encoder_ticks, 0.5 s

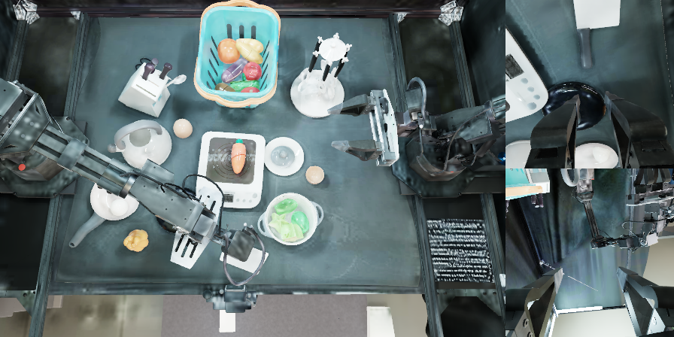R joints -2 -32 88 -2 -65 7, -5 -193 210, -2 99 13, -99 -4 10, 64. L joints -25 22 0 -1 71 -4, -184 85 71, 2 5 -100, -93 37 0, 27. Camera -297 -27 865, 30 -1 -95, 0 -100 1
2023,1685,3051,2024,1310,2130,64,1767,2297,2046,2039,2854,2000,27

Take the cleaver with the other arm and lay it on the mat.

2023,1685,3051,2024,1310,2130,65,1770,2283,2035,2037,2860,2000,28
